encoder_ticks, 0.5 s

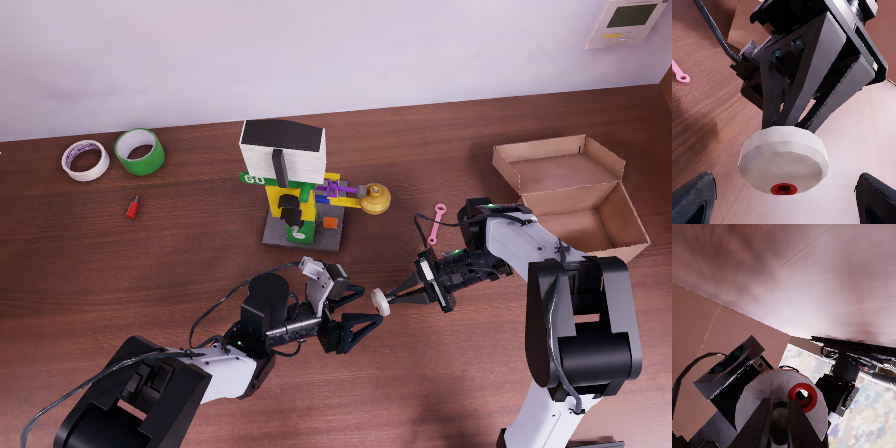R joints -1 109 64 -62 -62 47, 281 -103 109, -12 89 -45, -88 -31 -37, 9. L joints -33 101 30 51 43 -12, 268 -58 116, 21 -95 -24, -85 -30 43, 67. Camera -1 1 919, 47 -3 -88, -9 -100 -2
2033,3286,2781,1340,1341,2579,9,1669,3198,2388,2626,2538,1911,67

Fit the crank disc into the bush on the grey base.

2033,3286,2782,1340,1341,2579,0,1645,3234,2413,2643,2511,1896,68
